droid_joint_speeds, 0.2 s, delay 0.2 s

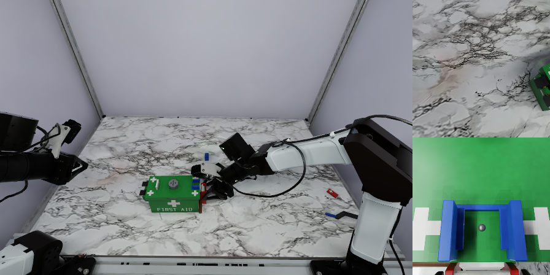R joints 51 107 63 -11 -28 -32, 225 -4 71, -3 70 -71, 100 3 -1, 50. L joints -19 37 54 -62 0 -1, 185 333 236, 67 -23 -71, -31 -95 1, 23. Camera -175 -1 643, 76 0 -65, 1 -100 1

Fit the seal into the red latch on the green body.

[-0.02, -0.04, -0.02, -0.03, -0.01, -0.02, 0.47, 0.00, 0.00, 0.00, 0.00, 0.00, 0.00, 0.76]
